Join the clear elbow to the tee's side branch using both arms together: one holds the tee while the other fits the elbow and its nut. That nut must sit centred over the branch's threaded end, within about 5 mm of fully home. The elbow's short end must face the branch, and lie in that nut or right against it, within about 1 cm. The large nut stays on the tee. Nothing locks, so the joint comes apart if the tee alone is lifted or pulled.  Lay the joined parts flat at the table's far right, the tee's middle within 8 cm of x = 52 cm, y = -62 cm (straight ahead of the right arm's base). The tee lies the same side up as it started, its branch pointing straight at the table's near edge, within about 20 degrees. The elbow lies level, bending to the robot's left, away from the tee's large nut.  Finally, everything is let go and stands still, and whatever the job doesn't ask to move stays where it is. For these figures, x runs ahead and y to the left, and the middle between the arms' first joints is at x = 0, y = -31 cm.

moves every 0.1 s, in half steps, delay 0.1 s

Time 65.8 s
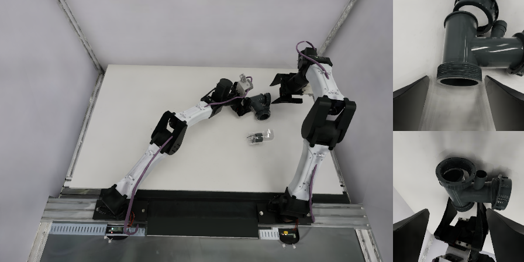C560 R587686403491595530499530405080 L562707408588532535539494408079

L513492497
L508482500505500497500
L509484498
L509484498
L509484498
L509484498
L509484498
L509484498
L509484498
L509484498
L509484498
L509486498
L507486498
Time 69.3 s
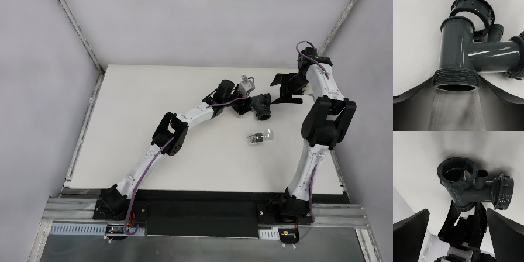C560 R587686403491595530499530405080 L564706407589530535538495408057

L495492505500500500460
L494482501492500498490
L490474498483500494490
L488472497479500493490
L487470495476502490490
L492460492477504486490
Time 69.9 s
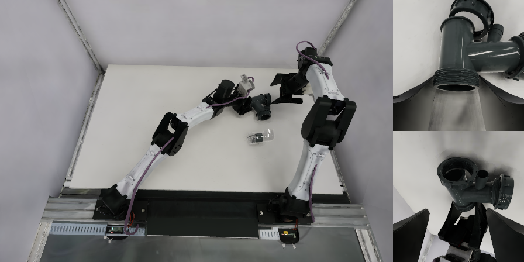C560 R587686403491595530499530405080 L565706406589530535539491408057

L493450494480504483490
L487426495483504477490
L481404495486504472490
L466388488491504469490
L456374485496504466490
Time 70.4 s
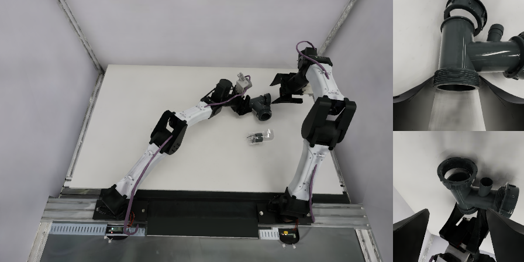C560 R587686403491595530499530405080 L563704404591529530538476411057

L442384477507504471490
L437400472518504476490
L446438458526504486490
L461468447532504494490
L475488453529504499490
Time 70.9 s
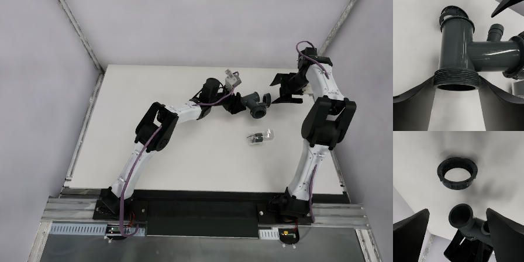C560 R587686403491595530499530405080 L552694397593521531536473411057

L480498462524504502490
L493486478519504498490
L498474489515502497490
L498474500509502496490
L497484503505500497490
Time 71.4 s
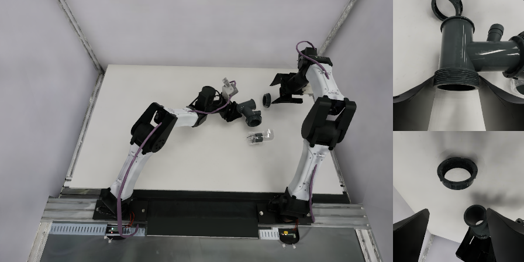C560 R587686403491595530499530405080 L549697391593521531535480409057

L497486503
L497486503
L498484501
L497484503
L497486503
L497486503
L498484501
L498486501
L497484503
L498486501
L497484503
L497486503
L497484503
R498528516502498500506 L497484503
R496554532506494499506 L498486501
R494580534504494499506 L497486503
R492604531498496500500 L497484503
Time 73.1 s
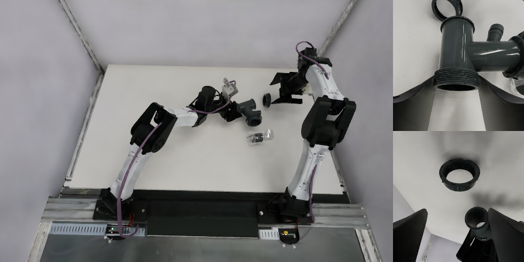C560 R587687404491594532500532405085 L549697391593521531535480408057

R492610525494498501500 L497484503
R490604522494498501500 L498484501
R491586518 L498486501
R493572519 L497486503
R494568515496500499500 L497484503
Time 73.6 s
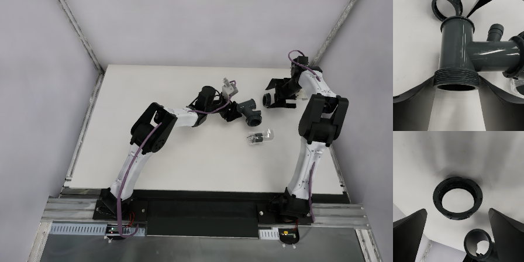C560 R586699407491595531501531405087 L549697391593521531535480408057

R494570509492500500500 L497486503
R493564502492502500500 L497484503
R496554501492502500500 L498486501
R500530502496502501500 L498484501
R501512504498500500500 L497484503
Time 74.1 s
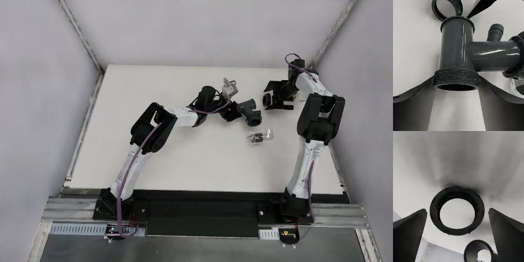C560 R586704409491595531501531405087 L549697391593521531535480408057

R501512504 L497486503
R501512504 L498486501
R501512504 L498484501
R501514504 L498484501
R501514504 L497486503
R501512504 L497484503
R501512504 L498486501
R501512504 L497484503
R501512504 L497484503
R501512504 L497486503
R501514504 L497484503
R500514500 L498486501
R499512498 L498484501
R500506500 L497486503
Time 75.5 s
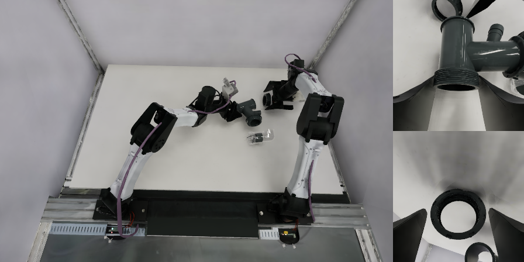C560 R586705409491595530501531405087 L549697391593521531535480408057

R500504500 L497486503
L497486503
R498504500 L498484501
R500504500 L497486503
R500504500 L498486501
R500504500 L497486503
R498504500 L497486503
R498504500 L498486501
R500504500 L498486501
R500504500500500502460 L498486501
R498504500500500502460 L498486501
R498504500500500502460 L498486501
R498504500500500500460 L498486501
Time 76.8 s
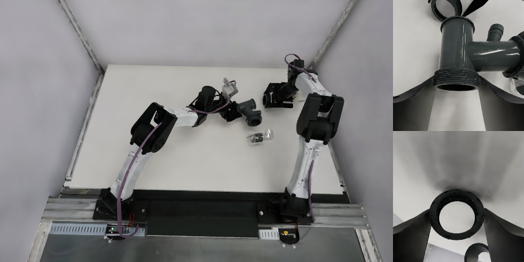C560 R586705409491595530501530405068 L549697391593521531535480408057

R500504500500500500460 L496488501
R498504500500500500460 L496490501
R499486485494498501490 L496492501
R501470471488498499490 L496494501
R501448471488494489490 L496496501
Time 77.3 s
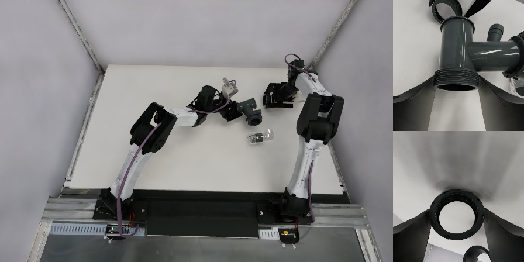C560 R586705408491595529501529404068 L549696392593520531535481408057

R501432478493488478490 L496496501
R492440475491482469490 L496496499
R480450471490478467490 L496496501
R474474463484476465490 L496496501
R476494457478476466490 L496496501
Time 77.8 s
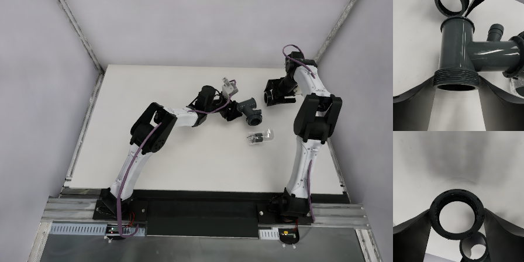C560 R584697406501597523511523403068 L549696392593520531535481408057

R483492459478476464490 L496496499
R487490462480476464490 L496496501
R484492465482476465490 L496496501
R479492468483478467490 L496496499
R479490478488480474490 L496496499
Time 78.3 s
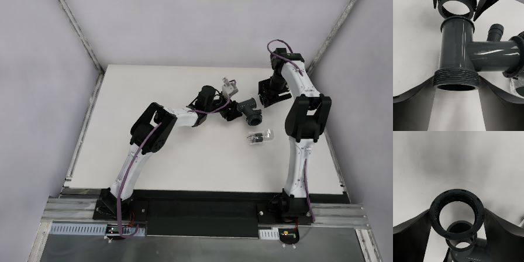C560 R578694401517597516528511405068 L549696392593520531535481408057

R481492487493484480490 L496496499
R495498488493490486490 L496496501
R505502489495496488490 L496496501
R512498495498500493490 L496496501
R513492497501502496490 L496496499
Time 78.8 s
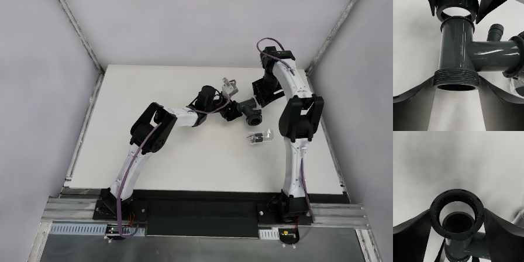C560 R573693400523596516536507407068 L549696392593520531535481408057

R511492498 L496496499
R509492498 L498496500
R507492498
R507492498
R507492498
R505492497
R505492497
R504492499
R507494498
R507492498
R507492498
R504492499
R504492499
R504492499
R494482492501500502490
R479472487504498507490
R470470489506500508490
R466470490508502508490
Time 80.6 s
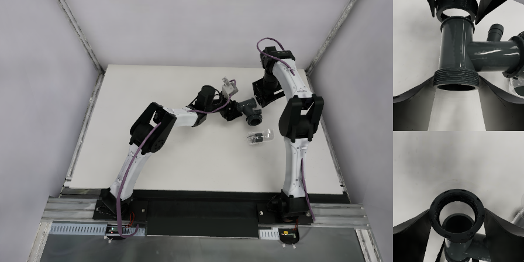C560 R573693400524596515536506407068 L549695391593520531534481408057

R463472493509500506490
R463480493509500504490
R475490494507500504490
R484498496505500503490
R492502500505502503490
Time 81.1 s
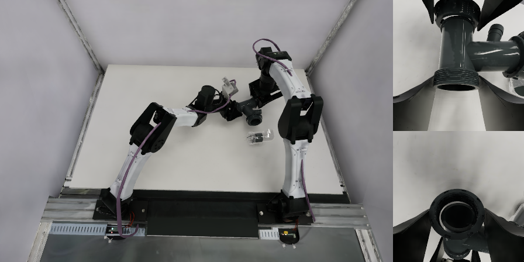C560 R569692398523596517537507407068 L549695391593519531534481408057

R495508503
R496516499501502502490
R498520500501502502490
R498514501 L501496502
R498512501 L501494502
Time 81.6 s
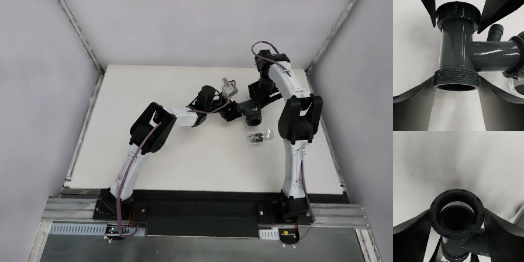C560 R569694397523596516537506407068 L549696391593521531535480408057

R498502501 L501492502
R500498502 L503490503
L503490503
L503490503
L503490503
L503490503
R496498501 L503490503
R498498501 L503490503
R498498501 L503490503
L501492502
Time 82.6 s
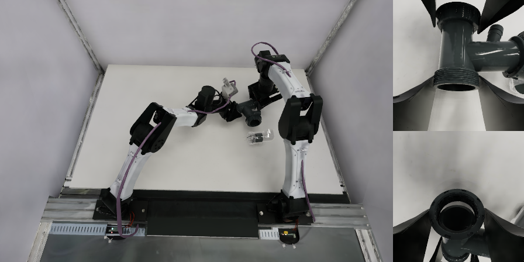C560 R569695397523596516537506407068 L548697391593521530535480408057

L501492502
R498498501 L501490502
L503492503
L503492503
L501492502
R494504490491498510490 L501492502
R490510481483496519490 L501492502
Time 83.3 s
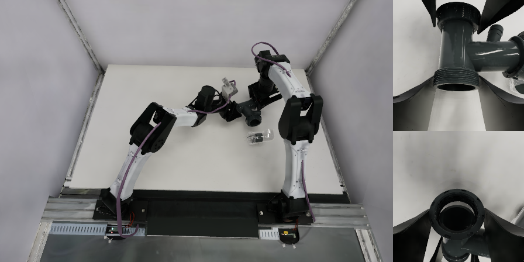C560 R568695397523596516537507407068 L548697391593521531535480408057

R489512479480496524490 L504492501
R492512482478496523490
R498518483478496523490
R498522481476494523490 L498508500
R501522478474496521490 L498508500
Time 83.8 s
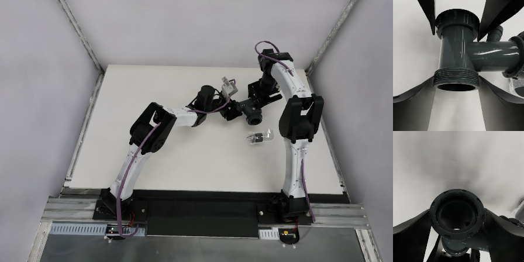C560 R566694397510599512536507407068 L549694392593518531534482408057

R504522476475496519490 L498508500
R504522476474498512490 L498508500
R504520476475500508490 L498508500
R497518487481500503490 L498506500
R489516493486498499490 L498506500
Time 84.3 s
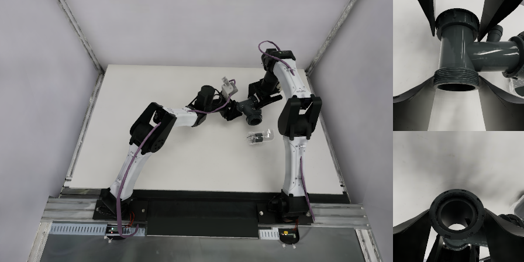C560 R566694396502600505535504406068 L549695392593519531534482408057

R489514493488498499490 L500504498
R492514492490498500490 L500504498
R498510491492498500490 L500504498
R499504494496498501490 L500504500
R499504496
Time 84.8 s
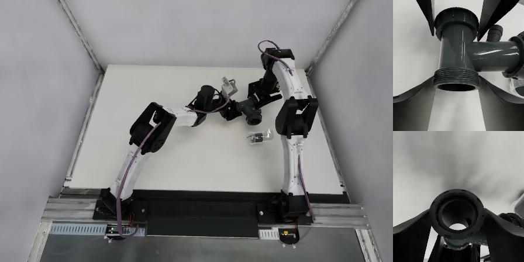C560 R565694397502600503535502406068 L548695392593519531534482408057

R499504496 L500504500
R500504492 L500504500
R500504492 L500504500
R500504492 L500504498
R498504491 L500504500
R498504491
R498504491 L500504500
R498504491
R500504492
R500504492
R500504492
R498504491
R499502496498498501490
R500500498500500500490
R500500498500500500514
R499500498500500500509
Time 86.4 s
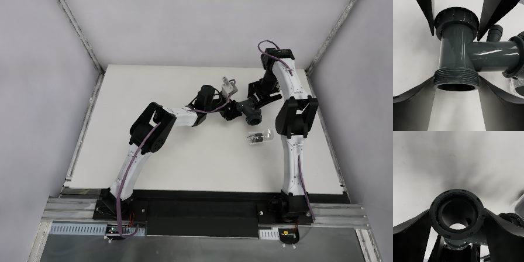C560 R565695397502600503535502406068 L548695392593520531535481408057

R500492500500500500508
R499490498
R501490496
R500490498
R500492498
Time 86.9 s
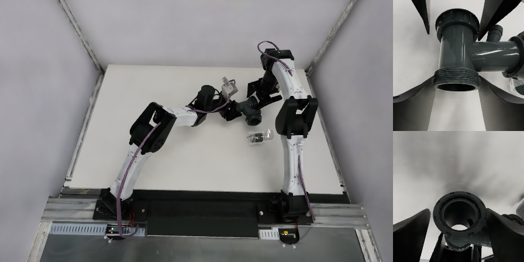C560 R565695398502600504535503406077 L548696392593520531535481408057

R495464530525494508500
R490438559548488516500
R504412544560476517500
R521386530569466513500
R560392492563448495506
R587410464554436474506
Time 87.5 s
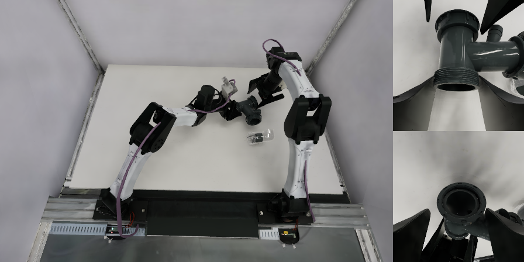C560 R565690398496598518540518410077 L548695392593520531535481408057

R588450453539418452500
R579484454527406432500
R562504456522392427500
R556512450516384428500
R538508435514376442500
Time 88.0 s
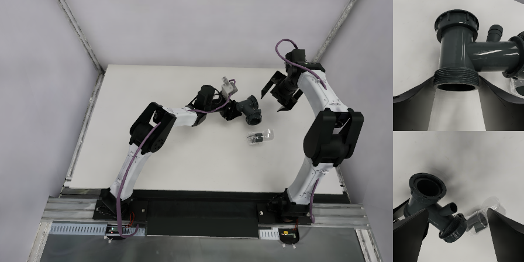C560 R580681385503592539582521446082 L548695392593520531535481408057

R528502429515368456500
R515502421509362473500 L504524499492506506490
R505504419503358486500 L511546498485510513490
R507506430502360492500 L525546514484512515490
R505512427499360496500 L531560526484510517490
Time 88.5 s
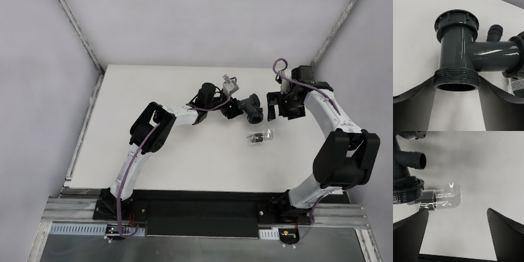C560 R584682368491591541598502517082 L551692393594518529532481407057

R504510443502366490500 L535572533485510519490
R502506457509370488500 L535576535489510520490
R486508474515372479500 L532582530495512519490
R471510483519374472500 L527588523497512520490
R451512490525378467500 L521594513501512521490
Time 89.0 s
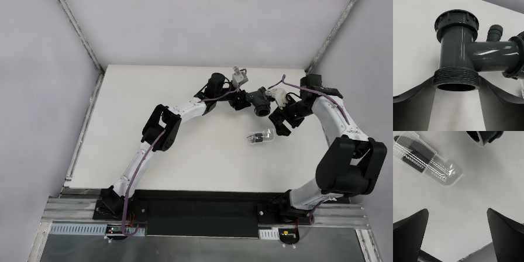C560 R587684359475592529562492578082 L560691403596518524526485405057

R437514497529384466500 L518596509503510519490
R441514498526400469500 L511596498503508519490
R451514498523418475500 L508592492502508519490
R467512498515440481500 L505586489500504518490
R474512496509456488500 L506576491500502516490
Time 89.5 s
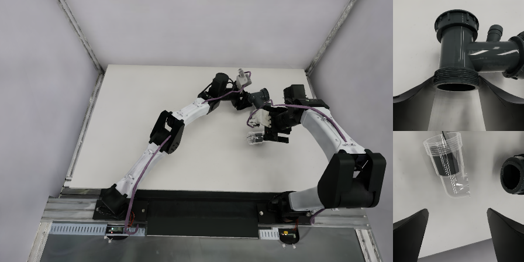C560 R577687356474593525503475597082 L564698407596520521523494403057

R486508499506474493500 L505576487499502514490
R491504502503484495500 L506576485497500514490
R496506501499492498500 L501574486495500513490
R496508501496496501500 L501568488493498513490
R496508499495496503500 L495554495493498511490
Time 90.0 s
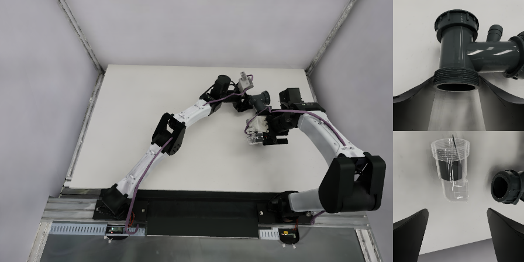C560 R575688355474593525491472595082 L566700406596521520521497402057

R496508499495496503500 L492540500492496508490
R496508499495496503500 L490540500492496508490
R494508501495496503500 L492542500492496508490
R494508501495494503500 L492542500492496508490
R494508501495496503500 L492542500492496508490
R494506501495496503500 L492542500492496508490
R492506498495496503500 L492542500492496508490
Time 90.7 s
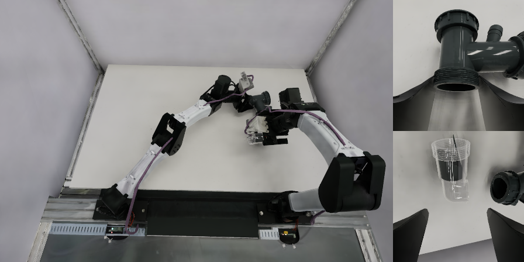C560 R575688355474593525490472596082 L566700405596521520521497402057

R494506501495496503500 L492540500492496508490
R494506501495496503500 L492540498492498508490
R494506499495496503500 L492536498494498507490
R492504498495496503500 L494532499494500507490
R494504501 L494528499495500505490
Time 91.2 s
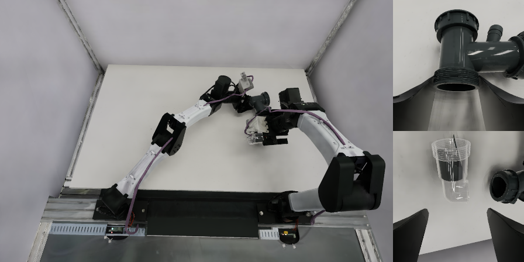C560 R575688355474594524490472596082 L566702405595523520522496402057

R494504501 L494528499495500505490
R494504499 L496522499
R492504500495496503500 L496518499
R494504499 L496518499
R494504501 L496518499
R494504499 L496518499
R494504499 L496518499
R494504499 L496518499
R494504501 L496518499
R492504498 L496518499
R492504498 L496518499
R494504499 L496518501
R485522519503500505500 L498524500500498502490
R474542539509504504500 L500528498
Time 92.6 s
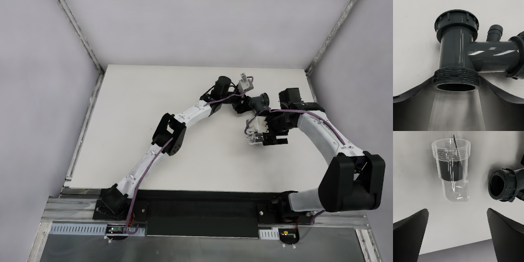C560 R575688356474594524490472595082 L565703405595524520522495403057

R463574532506504501500 L503510497502500499490
R459600515498502500500 L508490494505500495490
R466594504495502497500 L511492490505502495490
R472578504495502497500 L512492486
R480554507496502499500 L510490486
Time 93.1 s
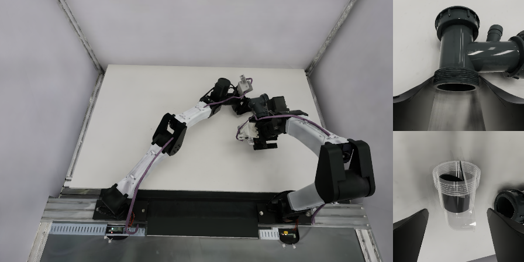C560 R569702357475594523489474596082 L565705405595523521522496403057

R483544504496500499500 L510490486
R490530500 L503498488498502501490
R494522499 L498506491495500505490
R498506501500502500500 L498506491495500505490
R499494504501500502500 L500504492495502505490
